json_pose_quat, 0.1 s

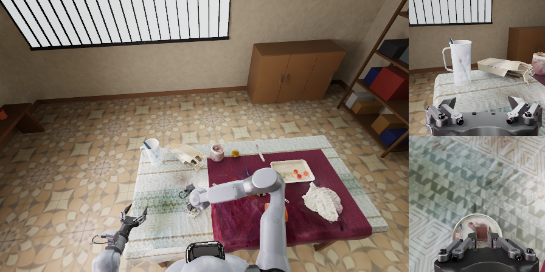R 453 57 22, 26 15 -95, 49 -87 0, 20. L 413 334 198, 92 -24 -30, -25 -97 2, 90. Camera -44 1 1193, 68 -4 -73, -9 -100 -2
{"right": {"position": [0.453, 0.057, 0.022], "rotation": [0.041, -0.955, -0.251, -0.149], "gripper": 0.020}, "left": {"position": [0.413, 0.334, 0.198], "rotation": [0.081, 0.801, -0.095, 0.586], "gripper": 0.090}}

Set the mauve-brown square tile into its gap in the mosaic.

{"right": {"position": [0.455, 0.057, 0.022], "rotation": [0.040, -0.955, -0.252, -0.151], "gripper": 0.017}}
